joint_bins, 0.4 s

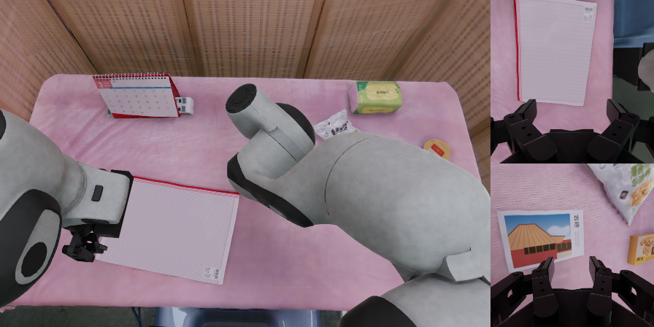R joints 13 26 9 -115 -34 123 7, 537 -127 84, -3 -45 -89, -12 -88 45, 45. L joints -1 -41 -1 -155 1 111 44, 318 247 294, -4 3 -100, -100 1 4, 85. Camera 230 -8 850, 37 2 -93, 7 -100 0

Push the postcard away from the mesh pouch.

130 135 128 134 123 127 122 135 128 128 128 128 128 128 128 255
